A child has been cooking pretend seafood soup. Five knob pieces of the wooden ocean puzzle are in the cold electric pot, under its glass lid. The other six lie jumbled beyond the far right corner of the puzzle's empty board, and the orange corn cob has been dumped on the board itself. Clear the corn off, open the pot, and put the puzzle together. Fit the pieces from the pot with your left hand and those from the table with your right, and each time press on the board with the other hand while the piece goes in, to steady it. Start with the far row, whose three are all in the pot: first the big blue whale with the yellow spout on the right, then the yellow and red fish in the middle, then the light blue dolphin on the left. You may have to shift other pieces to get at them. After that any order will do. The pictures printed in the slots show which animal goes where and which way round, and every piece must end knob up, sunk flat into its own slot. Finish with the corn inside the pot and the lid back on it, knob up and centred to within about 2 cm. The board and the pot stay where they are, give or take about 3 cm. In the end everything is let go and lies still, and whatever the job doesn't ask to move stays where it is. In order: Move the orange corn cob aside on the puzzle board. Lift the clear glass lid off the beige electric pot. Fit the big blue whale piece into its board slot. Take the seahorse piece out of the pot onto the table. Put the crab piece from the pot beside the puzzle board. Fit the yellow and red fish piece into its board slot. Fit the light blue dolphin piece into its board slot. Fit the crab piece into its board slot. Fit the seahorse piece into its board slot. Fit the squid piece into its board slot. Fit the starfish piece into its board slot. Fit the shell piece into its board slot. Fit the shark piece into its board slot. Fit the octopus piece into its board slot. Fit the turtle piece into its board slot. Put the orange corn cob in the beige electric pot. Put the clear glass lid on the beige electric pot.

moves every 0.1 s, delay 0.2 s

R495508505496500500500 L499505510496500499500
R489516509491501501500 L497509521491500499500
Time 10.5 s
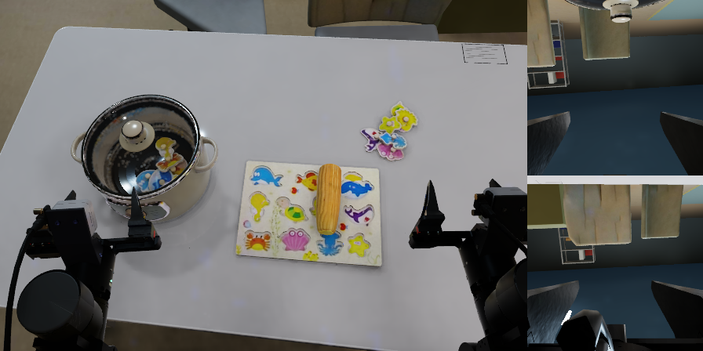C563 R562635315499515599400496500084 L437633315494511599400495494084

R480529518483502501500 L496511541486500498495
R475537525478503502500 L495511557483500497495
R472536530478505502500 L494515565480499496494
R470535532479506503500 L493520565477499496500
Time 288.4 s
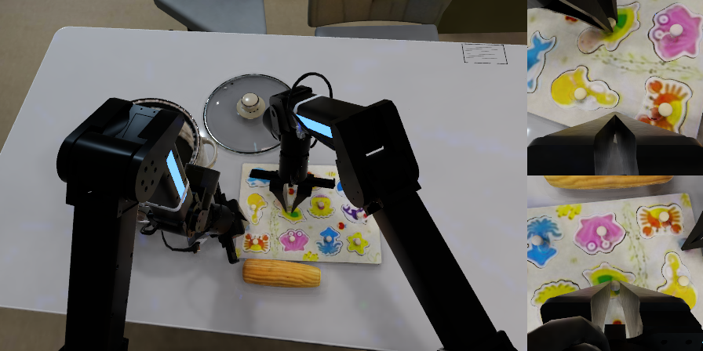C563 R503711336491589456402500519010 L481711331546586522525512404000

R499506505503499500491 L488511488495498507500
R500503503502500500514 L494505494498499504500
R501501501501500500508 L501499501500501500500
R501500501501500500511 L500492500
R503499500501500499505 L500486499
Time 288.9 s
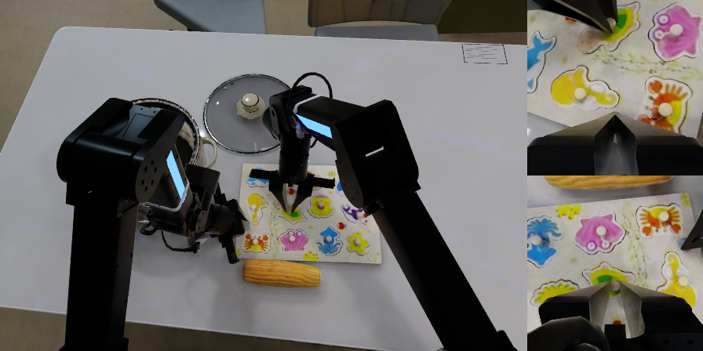C563 R502711336491589456402499519015 L481711331546586522525512404000

R503494500500500498507 L499480499
R504489501500499498505 L500479501501501501500
R504483500500499498505 L502478498506512504514
R501476498 L503477493510523507508
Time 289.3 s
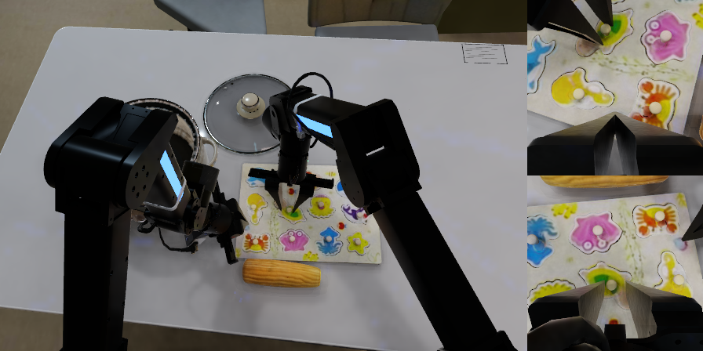C563 R502711337491590457402499519025 L481706329545587520524510403000

R501474498 L506483489516538511510
R502475496 L508490487520547513505
R519473492503500500509 L508494485522553513513
R536470489506500499509 L508494486523554513510
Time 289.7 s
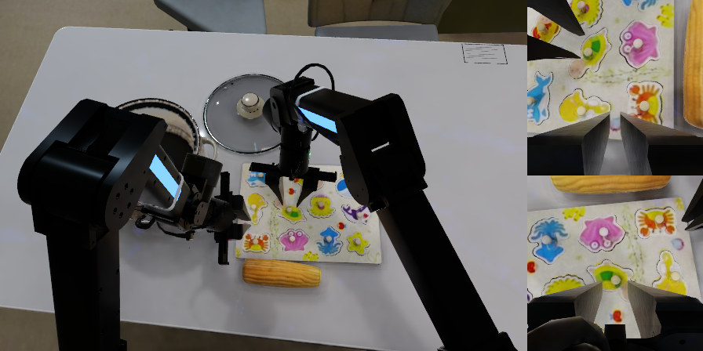C563 R503705337492590458402500518028 L483700326544588517490524404011

R552474493512500499515 L509493488523555512514
R561480492514500499511 L509493488523555511510
R565483490515499498517 L509492488522555509514
R564483491515499498512 L509493488522556509510
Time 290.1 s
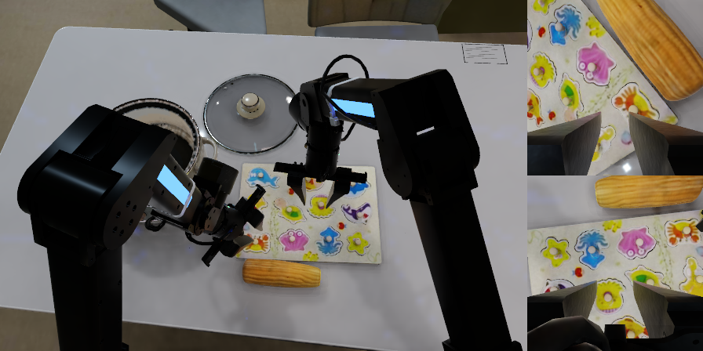C563 R523695331494594467402501520046 L488698319541590511424541449030

R563483491516498498517 L509492488522556508513
R564483491515498499512 L509492488522556507509
R564482491515498498517 L510492488521557506514
R563483491515498498512 L511492488520557505510
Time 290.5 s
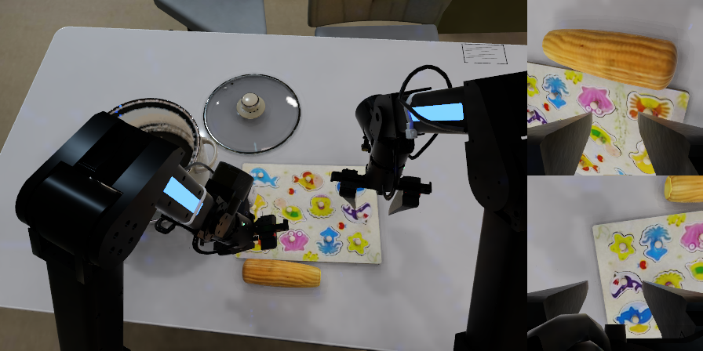C563 R549689326498599485402501521068 L491696312538592506409536520046

R547486494512497498511 L511492488520557504514
R533489497509497499505 L510492488520557503510
R513493500505497501500 L511491488519557502514
R503495501503498501500 L511491487518557501510
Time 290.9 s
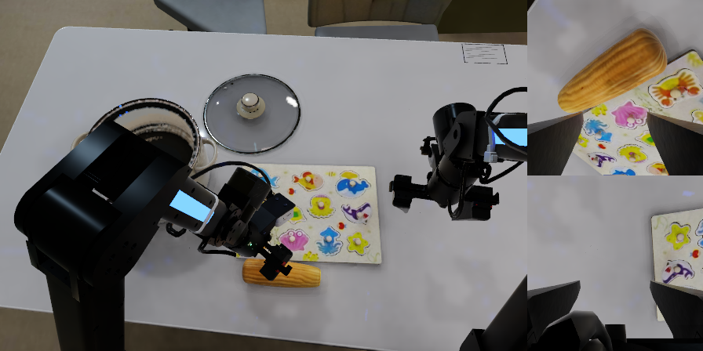C563 R569685322502600498402502521083 L494694307535594501446519582063

R497497501502498502500 L510498490515548500509
R496497501 L508504493512538500505
R496496502 L505508497507522500500
R496496502 L504508501503510499500
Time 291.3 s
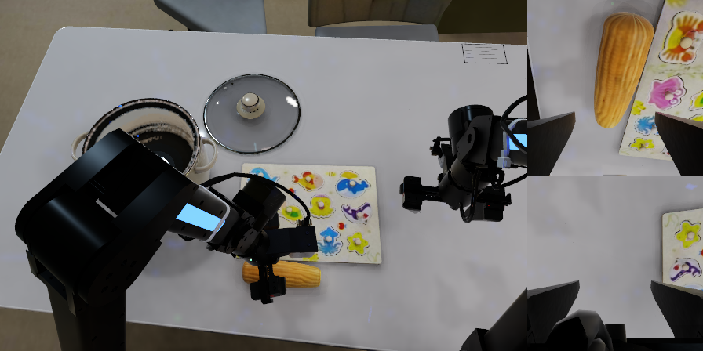C563 R571685322502600500402502519083 L497694302533594497498504600075

R497497501 L503504503502503498500
R498498500 L503499503501501498500
L503497503
L503497502
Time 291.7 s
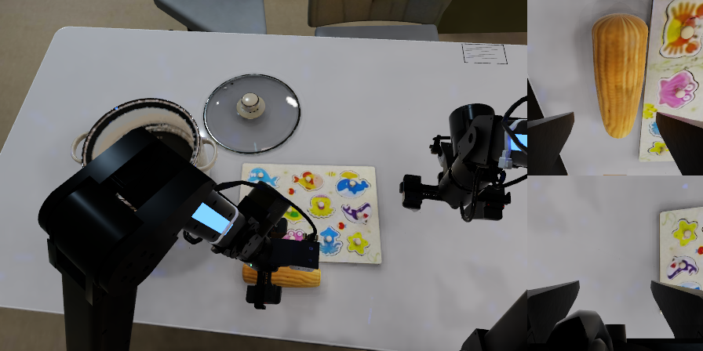C563 R570684322501600501402501519083 L497697301532595496511500599076

L502498501
L502498501
L502498501
L502498501
L502498500
hold
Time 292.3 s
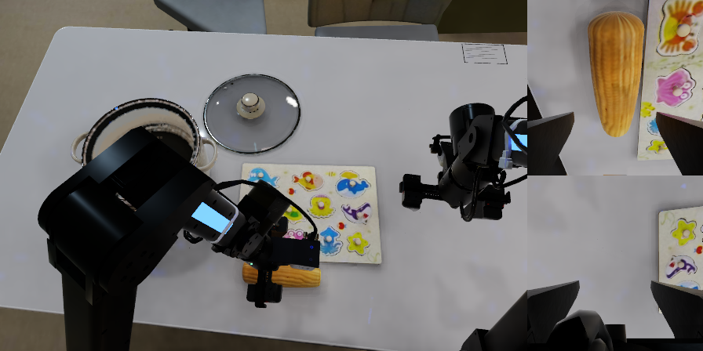C563 R570684322500600502402500519083 L498697302532595497512500599076

hold
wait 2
L500508500
L500517500
L500526500
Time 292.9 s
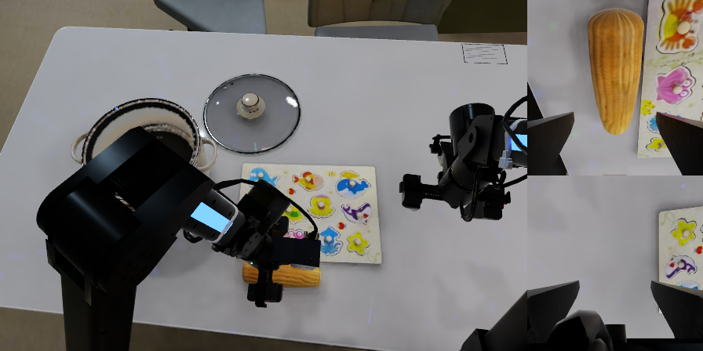C563 R570684322500600502402500519083 L498697302533594496512500599076

L501530501
L502524502
L502516502
L502507502501500499479
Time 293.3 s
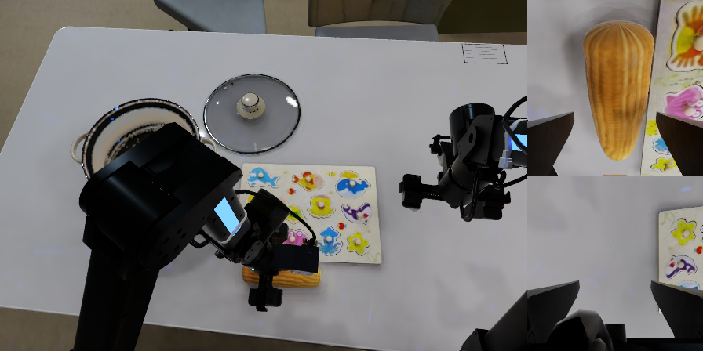C563 R570683322500600502402500519083 L498706302533594496512501599076

L500503500501500499479
L500502499500500500488
hold
hold
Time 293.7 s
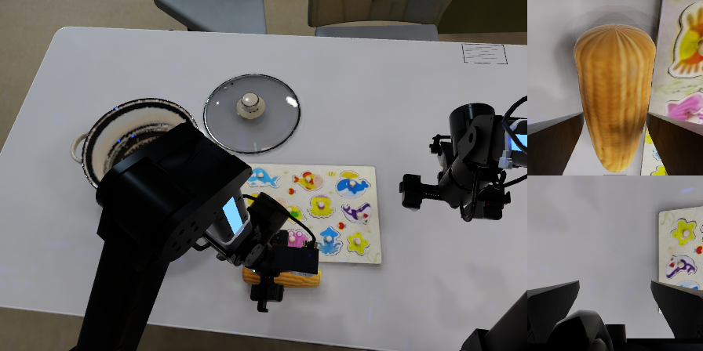C563 R570683322500600502402500519083 L498709302534594497512499599057

L498502498
L499501499
L500501500500500500478
L500501499500500500478
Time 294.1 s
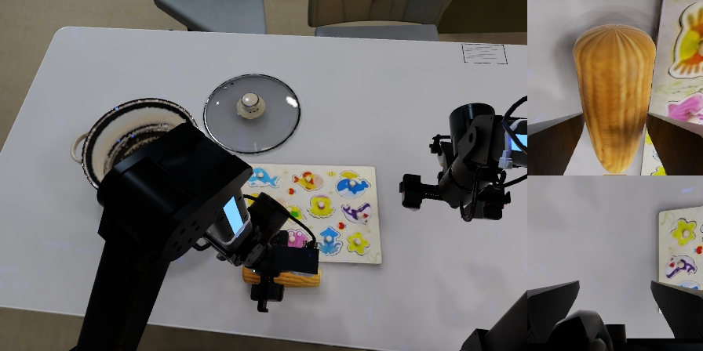C563 R570683322500600502402500519083 L498709302534594496512500599056

L500500500500500500486
L500500500500500500487
L500500500500500500488
L500500500500500500488
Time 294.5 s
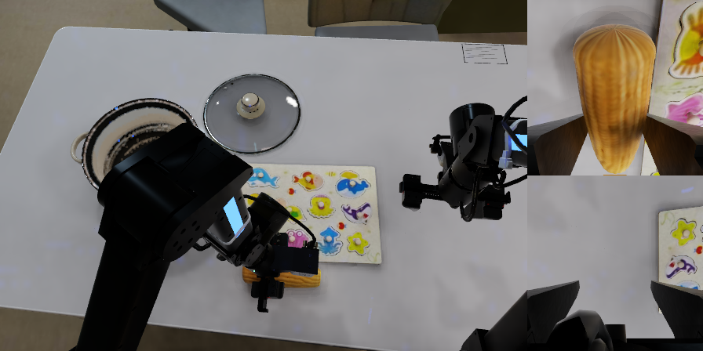C563 R570683322500600502402500519083 L498709302534594496512500599047

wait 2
L500495500
L500490500
L500479500
L501471501
L501474501
L500481500
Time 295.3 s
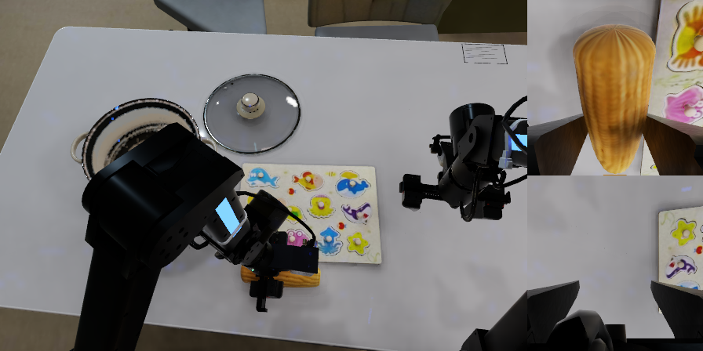C563 R570683322500600502402500519083 L498703302534594496512499599047

L499491500
L500496501
L500498501
L501498502
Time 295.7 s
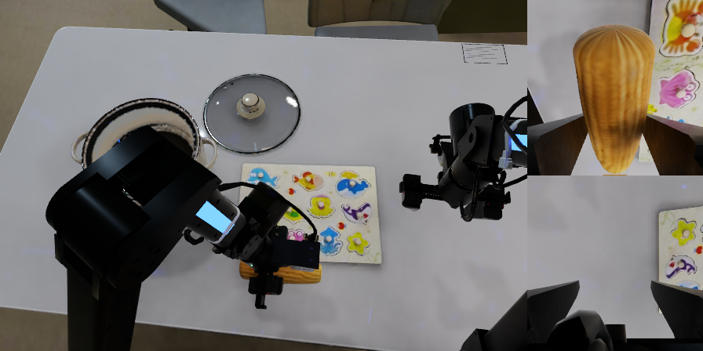C563 R570683322500600502402500519083 L498699301533594496512500599047

L501498502
L501498502
L501498501
hold
hold
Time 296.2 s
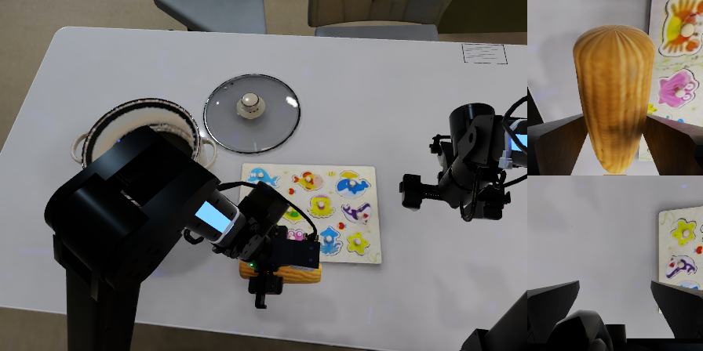C563 R570683322500600502402500519083 L498698302533594496512500599047

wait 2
L493495506
L485490513
L471481525500499500490
L461474532499499500490
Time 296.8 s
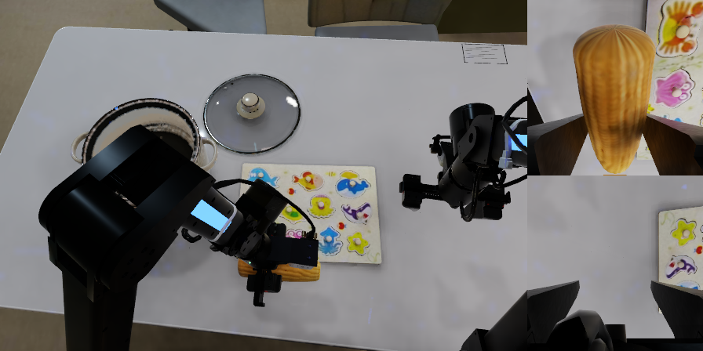C563 R570683322500600502402500519083 L496696305534594497511499599047

L455470535499498501490
L454470533
L454470532498500501490
L454469532497500500490
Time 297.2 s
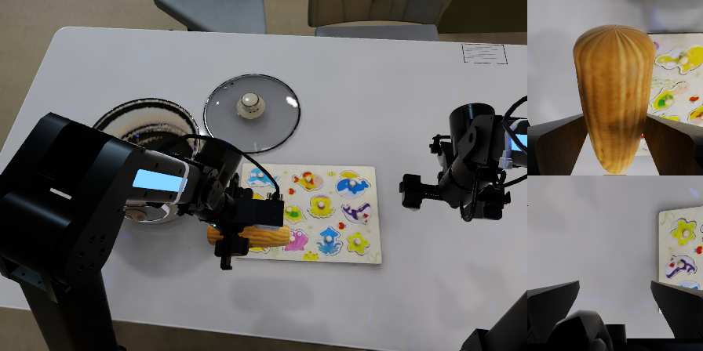C563 R570683322500600502402500519083 L480685320533594499506498600047

L455470532497500500490
L456471531497500500490
L455478531497500500490
L454484532497500499490
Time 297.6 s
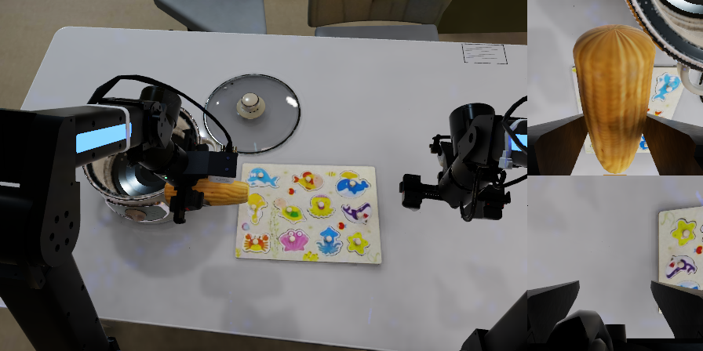C563 R570683322500600502402500519083 L462672336533594501504497600047

L453494533497501499490
L453500534497502499490
L460519530497502499490
L465534525497501499490
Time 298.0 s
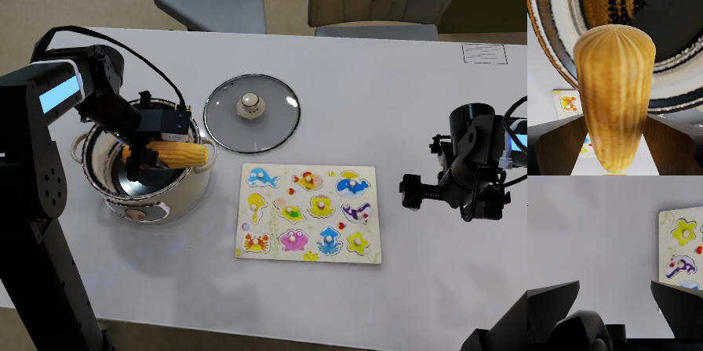C563 R570683322500600502402500519083 L442668352533594502503497600047

L474545519497501499490
L479547516
L488542509
L495537503
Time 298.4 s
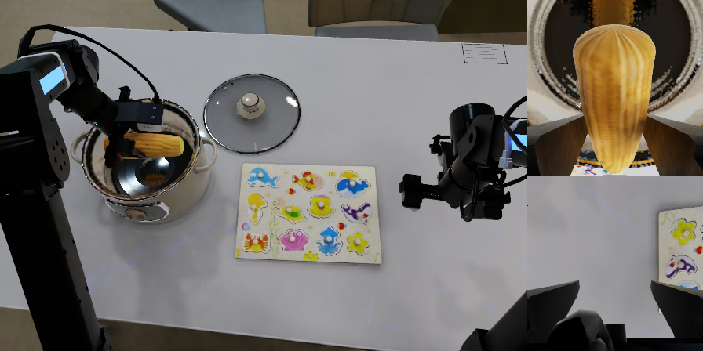C563 R570683322500600502402500519083 L430683362533594500503499600047

L499526501
L500520500
L501514499
L501514498
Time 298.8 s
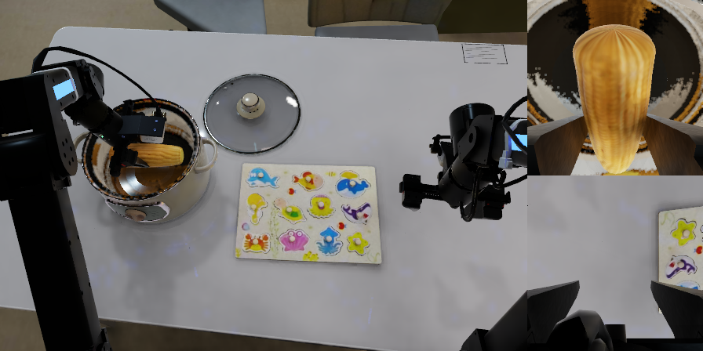C563 R570683322500600502402500519083 L429692363533594500504499600047

L502512498
L502511498
L502509498
L502509498
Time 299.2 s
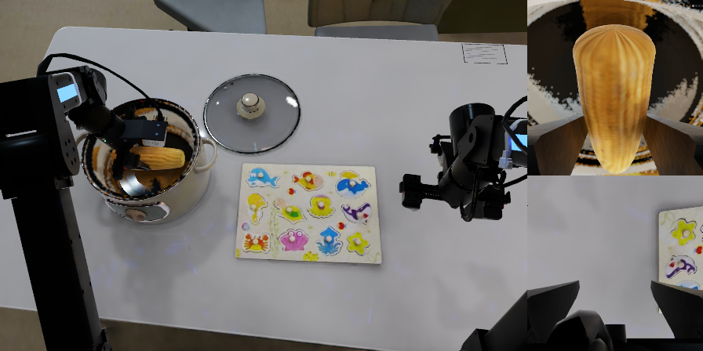C563 R570683322500600502402500519083 L429696363533594500504499600047

L502507497
L502505497
L502504497
L502504497
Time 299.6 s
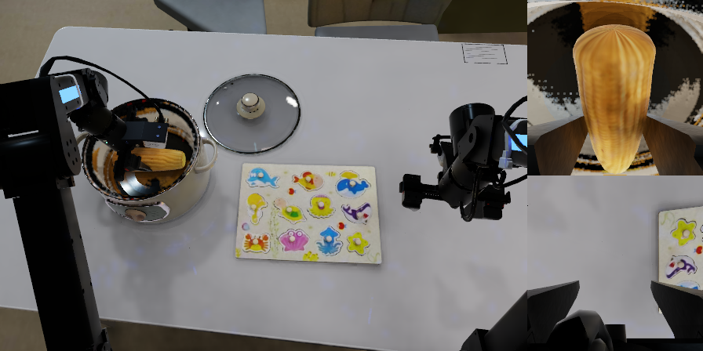C563 R570683322500600502402500519083 L429697363533594500504498600047

L502504497
L502504497
L502504497
L502504497
L501503498
L501503498
L501503498
L501503498
L501503498500500500520
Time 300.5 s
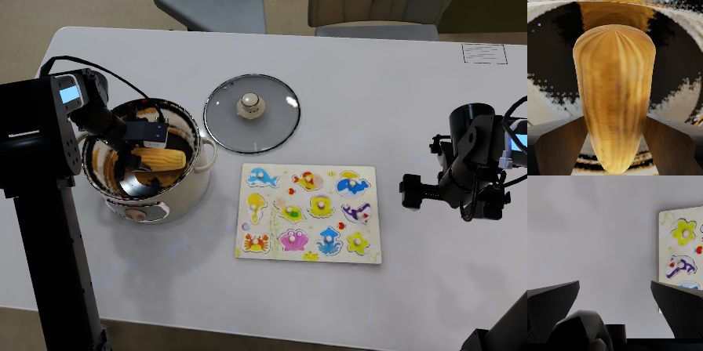C563 R570683322500600502402500519083 L429697363534594500504499600047

L501503498500500500520
L501501498499500500513
L498496503
L498496503
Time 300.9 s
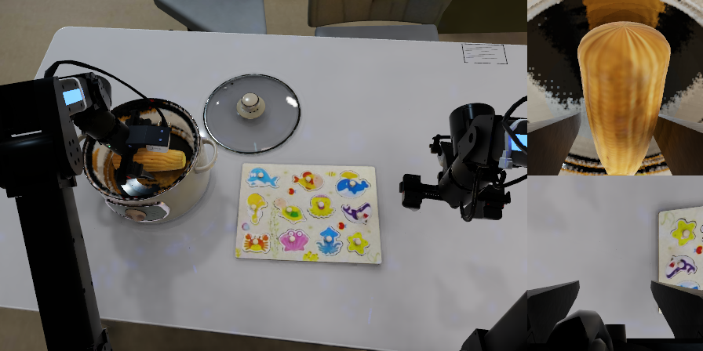C563 R570683322500600502402500519083 L430699362534594498504500600064

L498498500
L498498500
L498498501
L499498501
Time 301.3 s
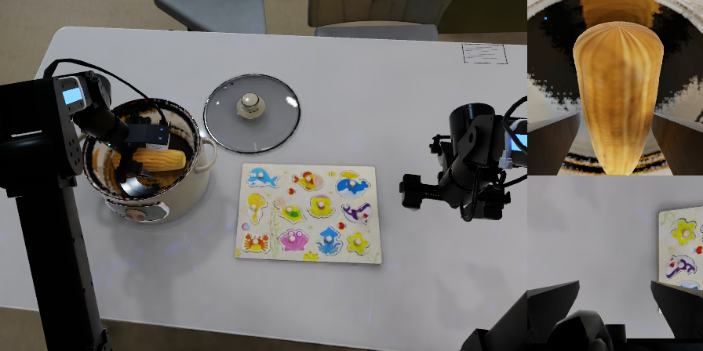C563 R570683322500600502402500519083 L429699362534594499504500600065

L500489501
L500479500
L500473500
L499473500
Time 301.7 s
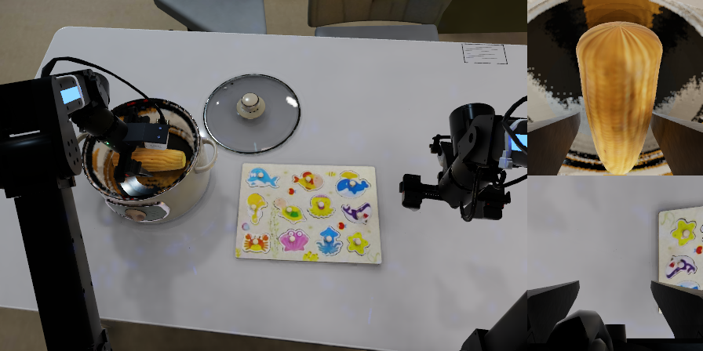C563 R570683322500600502402500519083 L429696362534594499504500600065

L501477500499498500500
L502480501499496500500
L512475509494483500500
L522467517489471500500
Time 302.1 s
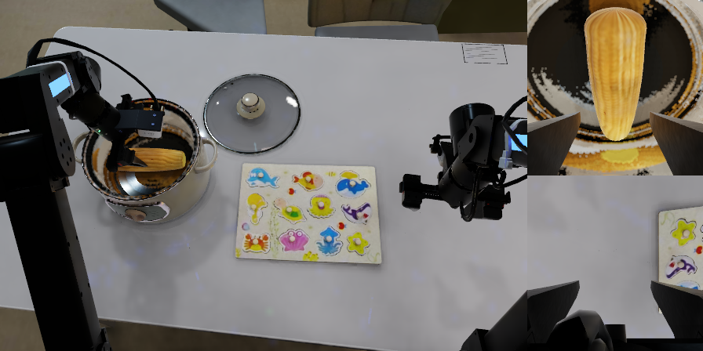C563 R570683322500600502402500519083 L429687363534594499503500600065

L533465524486459500505
L538470524483451500505
L540486527485446499500
L541498530488444499500
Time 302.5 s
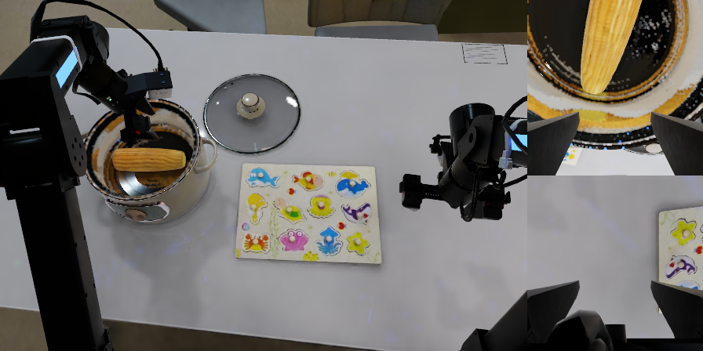C563 R570683322500600502402500519083 L440672373533594503458512590069

L542507535493445499500
L543511540498445499500
L543519542508457499500
L543526542516469501500
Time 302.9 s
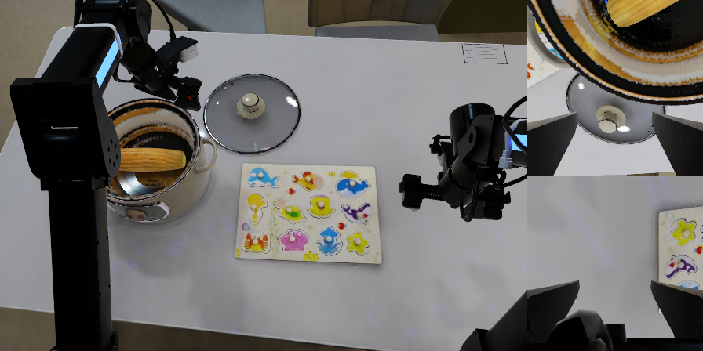C563 R570683322500600502402500519083 L455671382530595510416521549069

L543531543525481505500
L544530546531489507500
L538528542530493507500
L530528537526494506500
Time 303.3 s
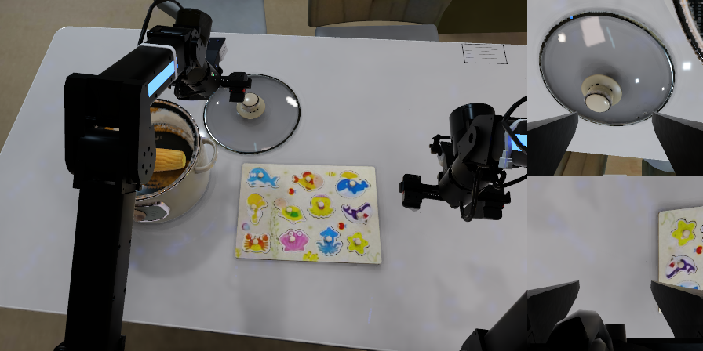C563 R570683322500600502402500519083 L472684393519592535403512521069

L514522524517495504500
L504514515510497502500
L499502512506498501500
L498499509505498501500
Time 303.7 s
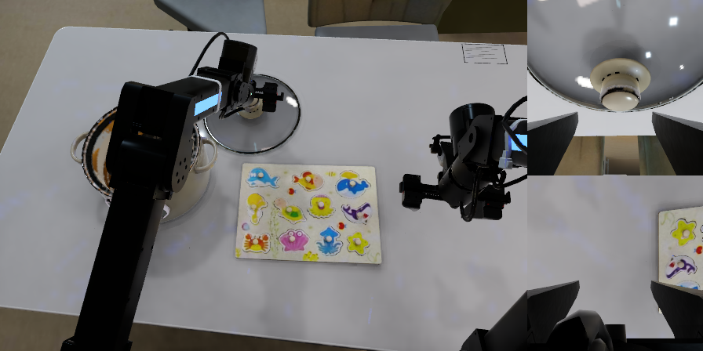C563 R570683322500600502402500519083 L483695402512581557402501519069

L498499506504499500500
L499500505503499500500
L500498506
L499497506503499500500
